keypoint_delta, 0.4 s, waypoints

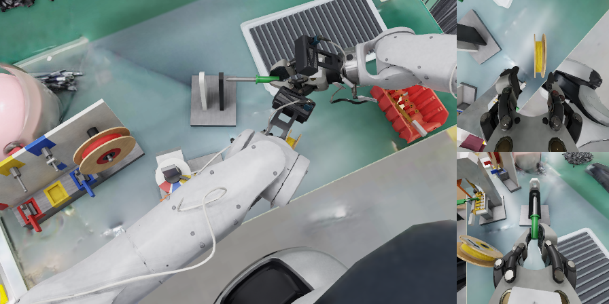R 97 761 360, -92 38 0, 0 0 100, 13. L 96 745 190, 18 93 32, 87 0 -50, 51. Camera 891, 0 97 25, 100 0 0

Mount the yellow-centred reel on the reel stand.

R500500499499499516500499489 L512507494504499496496500501
